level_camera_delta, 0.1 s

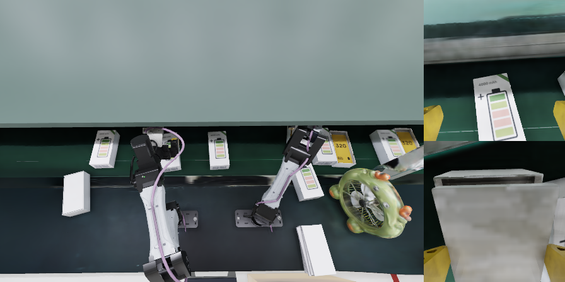R 439 860 511, 10 99 -1, 97 -10 -20, 77. L -202 721 374, 0 55 84, 100 1 -1, 94. Camera 944, 0 89 46, 100 0 0

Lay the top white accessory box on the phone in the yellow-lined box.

R500505499498501500494 L500500500500500500501
